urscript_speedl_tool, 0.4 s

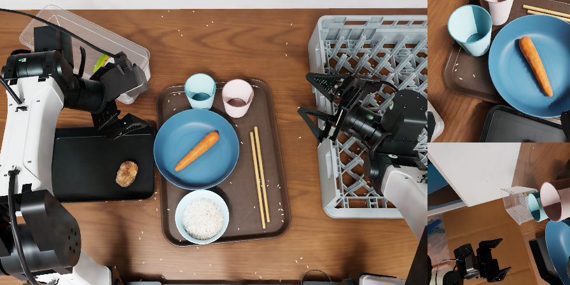R 183 682 339, -78 18 60, 0 96 -28, 97. L -166 693 325, 61 77 19, 33 -2 -94, 89. Camera 889, -1 94 33, 100 1 0

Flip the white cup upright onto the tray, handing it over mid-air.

halt
